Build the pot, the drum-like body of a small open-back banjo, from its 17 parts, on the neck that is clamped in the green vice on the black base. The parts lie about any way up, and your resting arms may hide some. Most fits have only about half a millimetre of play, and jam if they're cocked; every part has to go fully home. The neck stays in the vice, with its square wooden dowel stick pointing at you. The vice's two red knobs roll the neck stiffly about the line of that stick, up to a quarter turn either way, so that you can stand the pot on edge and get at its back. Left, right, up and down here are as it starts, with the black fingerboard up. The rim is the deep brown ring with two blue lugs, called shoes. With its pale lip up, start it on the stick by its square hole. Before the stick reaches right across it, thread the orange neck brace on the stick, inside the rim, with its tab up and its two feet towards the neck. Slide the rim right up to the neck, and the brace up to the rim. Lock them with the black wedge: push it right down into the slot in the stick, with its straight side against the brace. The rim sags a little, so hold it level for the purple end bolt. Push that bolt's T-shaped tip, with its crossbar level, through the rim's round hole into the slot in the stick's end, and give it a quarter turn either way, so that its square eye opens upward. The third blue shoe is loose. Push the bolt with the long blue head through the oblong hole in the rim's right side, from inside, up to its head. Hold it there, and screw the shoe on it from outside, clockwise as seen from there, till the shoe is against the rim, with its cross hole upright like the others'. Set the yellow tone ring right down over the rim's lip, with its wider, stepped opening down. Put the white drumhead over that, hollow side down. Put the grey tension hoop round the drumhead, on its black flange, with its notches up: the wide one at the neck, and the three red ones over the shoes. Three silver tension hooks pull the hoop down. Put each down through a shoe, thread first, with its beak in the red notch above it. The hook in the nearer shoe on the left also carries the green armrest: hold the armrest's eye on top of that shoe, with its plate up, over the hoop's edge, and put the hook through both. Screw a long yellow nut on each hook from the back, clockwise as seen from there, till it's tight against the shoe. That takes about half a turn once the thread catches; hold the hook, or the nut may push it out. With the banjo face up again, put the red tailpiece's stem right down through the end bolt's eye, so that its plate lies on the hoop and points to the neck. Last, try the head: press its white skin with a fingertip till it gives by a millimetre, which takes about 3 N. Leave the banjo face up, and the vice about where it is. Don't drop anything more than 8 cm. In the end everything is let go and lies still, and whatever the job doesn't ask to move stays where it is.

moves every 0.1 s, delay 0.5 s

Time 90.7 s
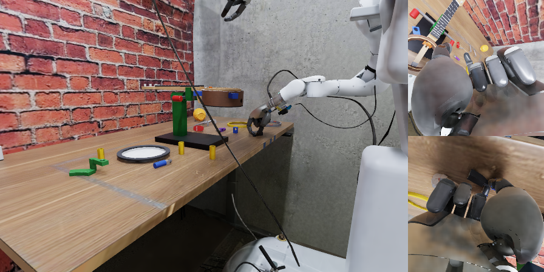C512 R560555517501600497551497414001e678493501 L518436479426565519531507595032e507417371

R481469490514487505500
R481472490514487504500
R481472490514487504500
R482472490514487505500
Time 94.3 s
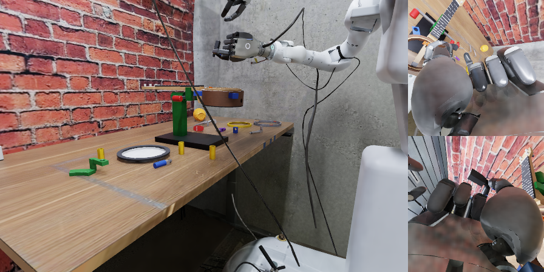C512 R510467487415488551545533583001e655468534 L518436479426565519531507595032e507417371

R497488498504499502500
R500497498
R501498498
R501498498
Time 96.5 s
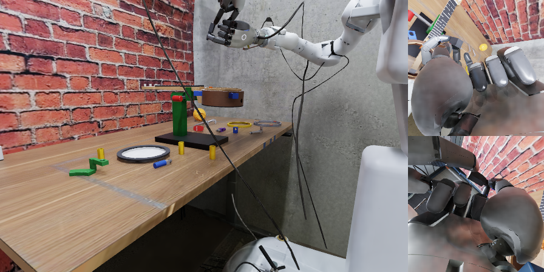C512 R504453483411469532531508595001e648463537 L512442480428565526536503593032e506423368

L495506502
L497505501
L499503501
hold
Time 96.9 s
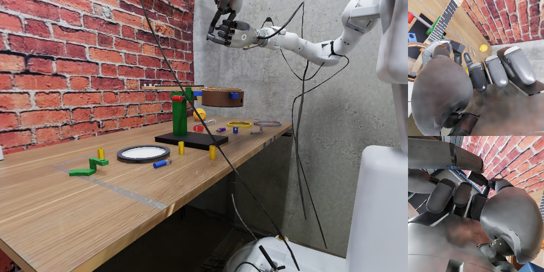C512 R504453483411469532531508595001e648463537 L509444481428565526536503593032e506425368

hold
hold
hold
L500502500
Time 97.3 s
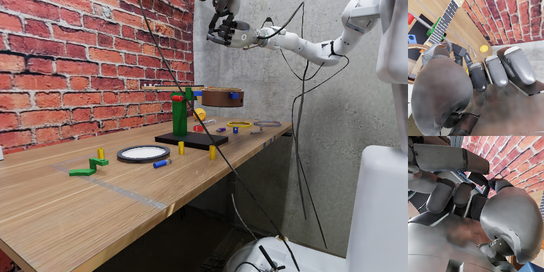C512 R504453483411469532531508595001e648463537 L507446481428565525536503593032e506426368

hold
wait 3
L499499499500500499500
L498499499
L498499499
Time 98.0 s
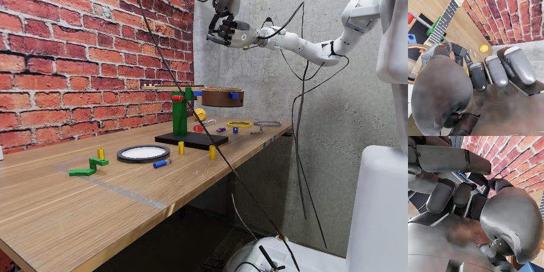C512 R504453483411469532531508595001e648463537 L507446481428565526536503593032e506426368

L499499500
hold
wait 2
L500500500500500500468
L500500500500500500468
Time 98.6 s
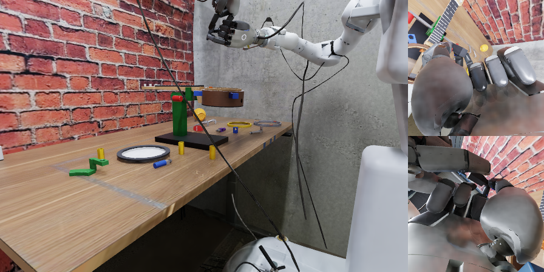C512 R504453483411469532531508595001e648463537 L507446481429565526536503593032e506426368

L500500499500500500492
L500500499500500500492
L500499500500500500492
hold
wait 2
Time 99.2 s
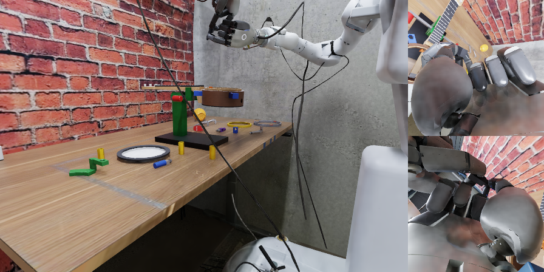C512 R504453483411469532531508595001e648463537 L507446481429566526536503593011e506426368

hold
R500500501500500500526
R500500501500500500526
R500500500500500500516
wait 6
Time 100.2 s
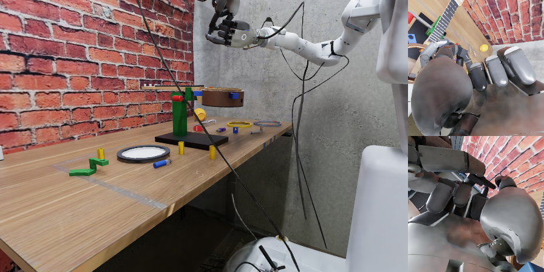C512 R504453483411469532531508595023e648462537 L507446481429566526536503593011e506426368

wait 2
R509503497
R516505495
R518507493
R511505496
R509504497
R509503497
R509503496e509503497
R508503497e508505496
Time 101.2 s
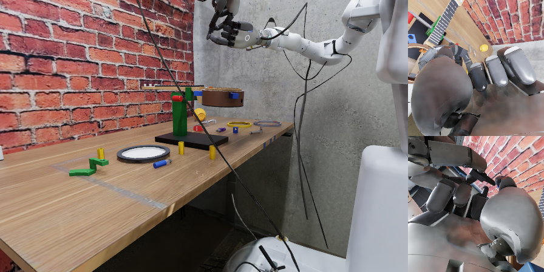C512 R508454482411469532531508595023e651461538 L507446481429566526536503593011e506426368

R508503497
R508503496
R507503497
R505502498
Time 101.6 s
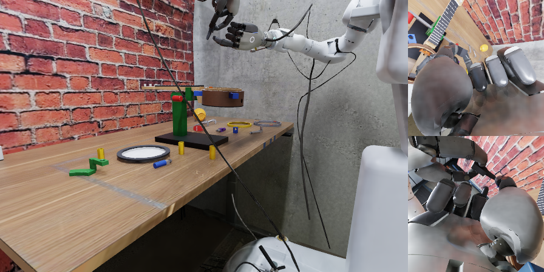C512 R511456480411469532531508595023e654459537 L507446481429566526536503593011e506426368

R503501499
Re502506497
Re501506497
hold
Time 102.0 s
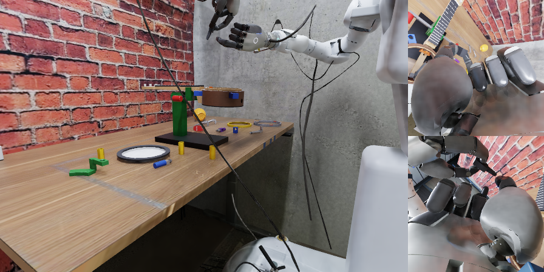C512 R514457479410469532531508595023e657460536 L507446481429566526536503593011e506426368

hold
hold
R498506504493501496500
R497513509486502492500
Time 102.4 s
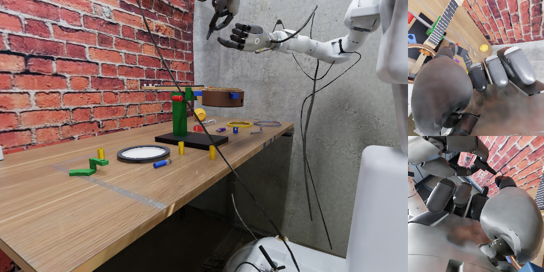C512 R515457479411469532531508595023e658460536 L507446481429566526536503593011e506426368

R496515514484503492500
R495515515483504492500
R495515514483504492500e502514494
R496514513484504492500e501515493
R497515514483504492500
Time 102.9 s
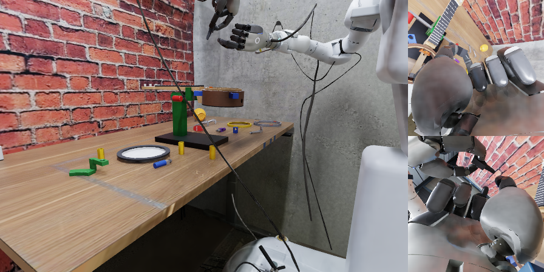C512 R515459480410475534532513594023e658461536 L507446481429566526536503593011e506426368

R496515514483505492500
R496514515484506492500
R496513513484505492500
R496513513484505492500
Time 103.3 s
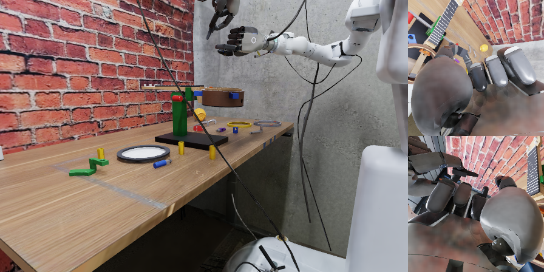C512 R513465484409495542538531587023e659464534 L507446481429566526536503593011e506426368

R495513514484506492500
R495512513484507491500
R495511512484507491500
R494507511485506492500
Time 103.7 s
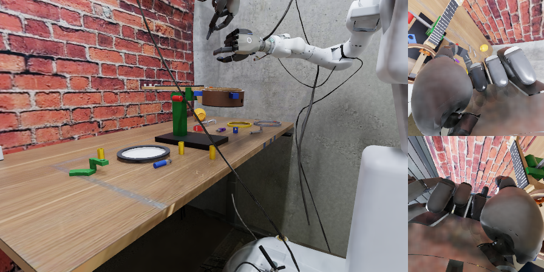C512 R512471489413516546548545575023e659467533 L507446481429566526536503593011e506426368

R493506511485507492500
R493504511485507491500
R493503509485506490500
R492501508486506490500
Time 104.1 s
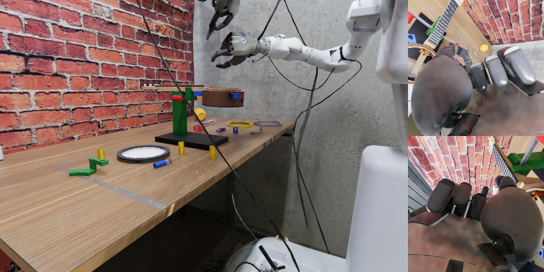C512 R511477494420538546560554559023e657470532 L507446481429566526536503593011e506426368

R491500508487507490500e478508499
R491499506487506489500
R491498505487506489500
R491496506488506488500
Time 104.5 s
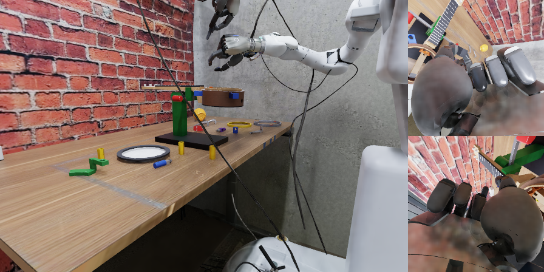C512 R509480497431559542572556540023e653473531 L507446481429566526536503593011e506426368

R491497505487505488500
R491495506487505488500
R491495506488505487500
R491494504489505487500
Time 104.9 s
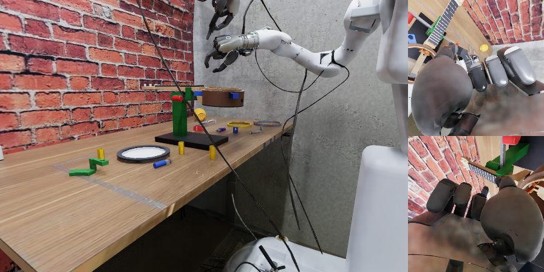C512 R506481499446576534584550522023e645475531 L507446481429566526536503593011e506426368

R491493503489504486500
R492493503489504486500
R492492503489504486500
R493493502489504485500
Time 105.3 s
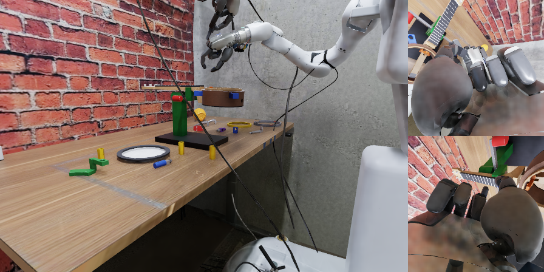C512 R504481501464590522593535508023e634474532 L507446481429566526536503593011e506426368

R493493502490504485500
R494492502490505485500e476469507
R494492501490505485500e478465508
R495493505492505484500
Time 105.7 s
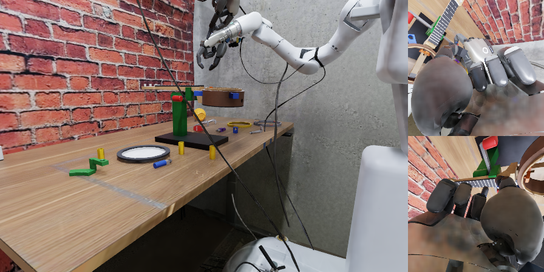C512 R502480502484598508599516498023e622470532 L507446481429566526536503593011e506426368

R495493503491505484500
R495492501491505484500e477469499
R496492501491506484500e479465500
R497491504493507484500
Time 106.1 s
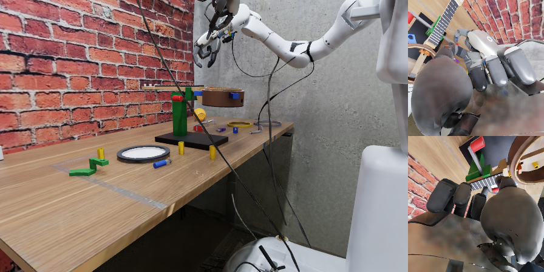C512 R500478501509599491599490491023e610461532 L507446481429566526536503593011e506426368

R497492503493507484500
R497494501495504491500
R498497504500502497500
hold
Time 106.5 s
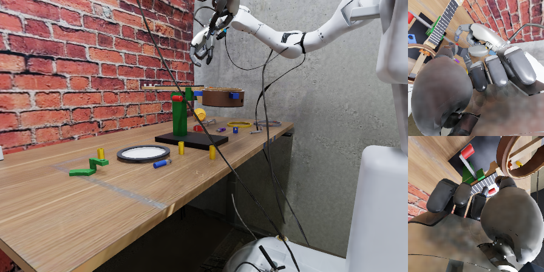C512 R499476501528594478594469488023e602452532 L507446481429566526536503593011e506426368

hold
hold
hold
L501515499498503497492
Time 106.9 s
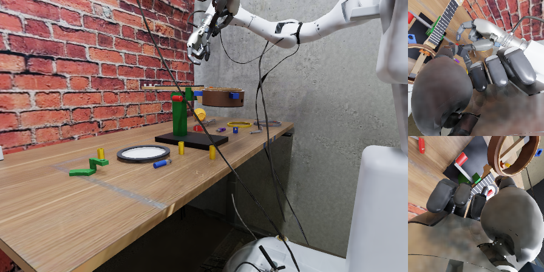C512 R498474502540586468587453485023e596442531 L507446481429566526536503593011e506426368

L502530497497507493492
L502536497496507492492
L501536496496505491492
L502536497496505490492
L503536497496505490492
L503536497496504491492
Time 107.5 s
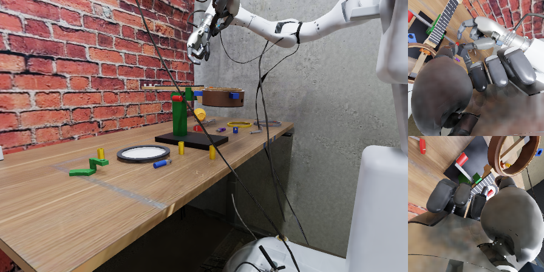C512 R498474502541586468587453485023e595442531 L508449481432567528540503592011e506428368

L503537496497504491492e501511498
L503536496497503491492e501508497
L501535495497502493492
L501531497497501495492
